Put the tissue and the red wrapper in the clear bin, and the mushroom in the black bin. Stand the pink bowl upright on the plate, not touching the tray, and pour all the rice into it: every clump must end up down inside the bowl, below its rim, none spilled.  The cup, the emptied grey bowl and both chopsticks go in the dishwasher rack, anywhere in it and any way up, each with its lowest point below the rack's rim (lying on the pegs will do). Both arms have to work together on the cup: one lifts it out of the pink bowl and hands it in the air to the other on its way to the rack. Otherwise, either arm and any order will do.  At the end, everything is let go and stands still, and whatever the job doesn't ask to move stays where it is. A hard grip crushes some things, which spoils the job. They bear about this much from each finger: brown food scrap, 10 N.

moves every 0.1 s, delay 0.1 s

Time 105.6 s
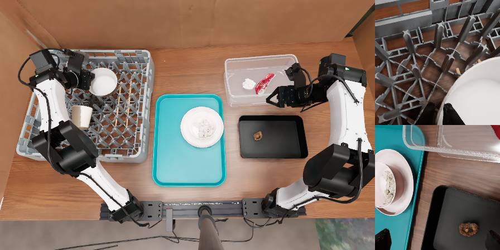C571 R571677330450584522587546520068 L399684364522575562595496471008

L488517509503500487492
L492519508504500489492
L493522509505501491492
L494526506504501493492
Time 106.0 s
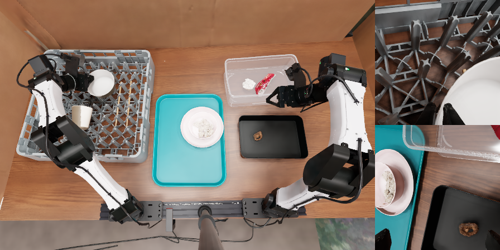C571 R571677330450584522587546520068 L394693366529572563595484474008

L497525501502501493492
L499526499501502495492
L499526499499502496520
L499526497498502497520
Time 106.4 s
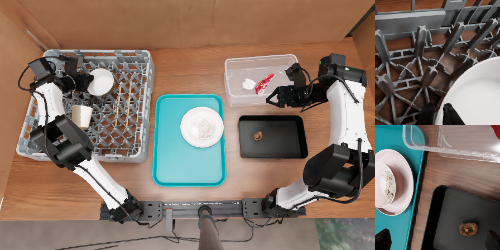C571 R571677330450584522587546520068 L393694368532568566595482473010

L499525497498501498515
L498518498
L498512500
L497510500
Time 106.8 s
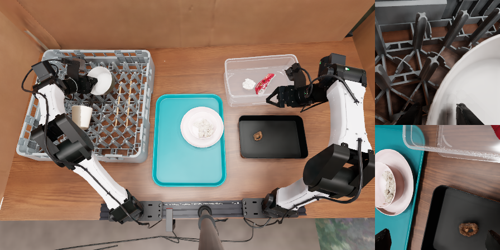C571 R571677330450584522587546520068 L393698367532569565594480474027

L498510500
L498510500
L498494500
L498477500
L496455502
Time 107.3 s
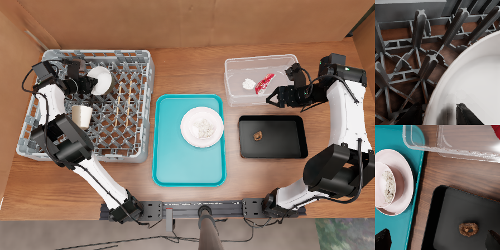C571 R571677330450584522587546520068 L393699367533570564594479474027

L493437508505502501500
L493441509507502502500
L494455508507502502500
L496481505504502500500
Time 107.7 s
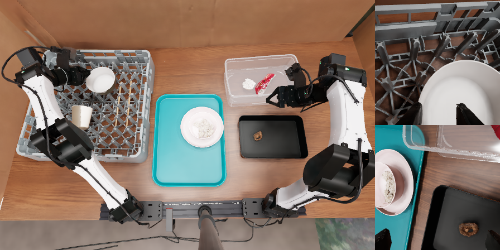C571 R571677330450584522587546520068 L393682366533571563594479475027

L496495505503502499500
L497503504502502498500
L497505503501502498500
L497502504502502498500
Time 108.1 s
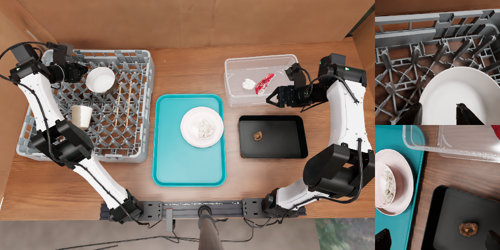C571 R571677330450584522587546520068 L393677367532570563595480475027

L496500504503502499500
L497500504503502499500
L497500504503502499500
L497500504503502499500
L497500504503502499500
L497500504503502499500
L497500504503502499500
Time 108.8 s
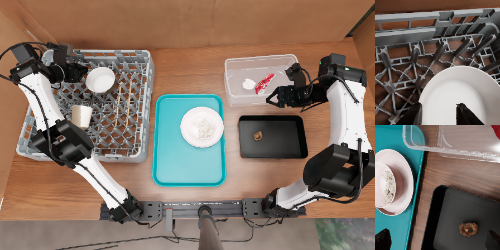C571 R571677330450584522587546520068 L393677367532571563594479475027

L498500503503502499500
L498500501
L498498500
L498498500
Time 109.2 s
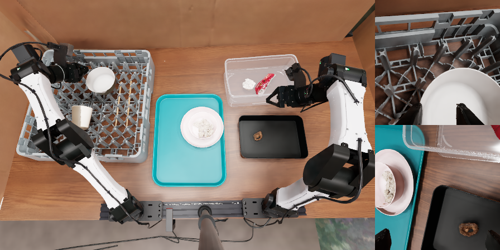C571 R571677330450584522587546520068 L393678367534570563594479473027

L498499500
L498499500
L498499500
L498499500
L498499500
L498499500
L498499500
L498499500
L498499500
hold
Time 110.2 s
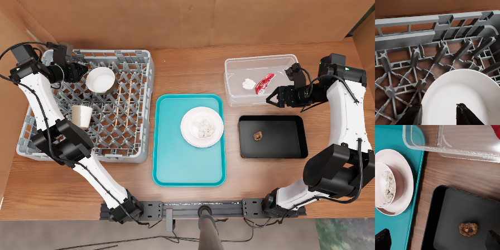C571 R571677330450584522587546520068 L393677368534569564594479473027

hold
hold
hold
hold
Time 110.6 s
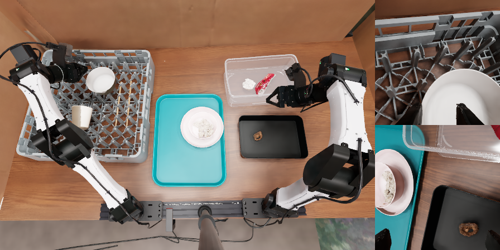C571 R571677330450584522587546520068 L393677367534569564594479472027

hold
hold
hold
hold
